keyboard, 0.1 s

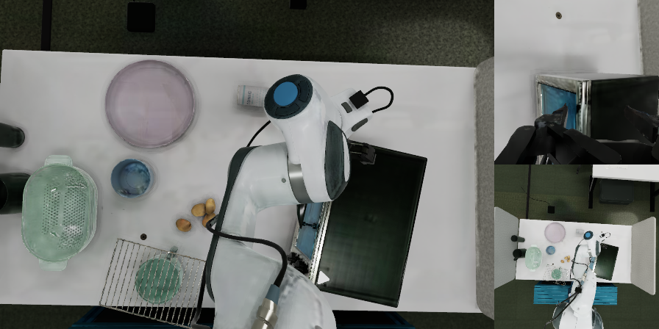R 260 733 46, 52 84 -14, 82 -54 -19, 82. Camera 935, 3 100 4, 100 -3 0

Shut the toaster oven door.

> d2 s1
